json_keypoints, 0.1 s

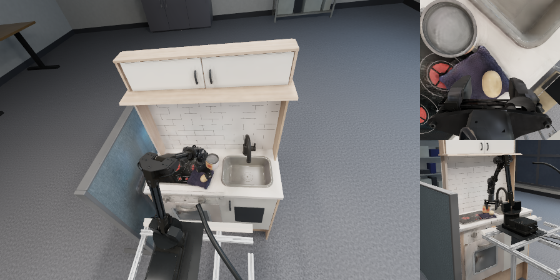R 291 -78 62, 3 -2 -100, -75 -67 -1, 56. Camera -194 -258 829, 66 18 -73, 13 -98 -12
{"arm": {"points": [287.4, -75.1, 181.6, 319.2, -52.6, 61.9, 262.5, -103.3, 61.5]}}

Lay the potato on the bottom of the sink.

{"arm": {"points": [284.9, -76.0, 157.4, 315.0, -51.8, 37.6, 257.6, -101.7, 37.2]}}
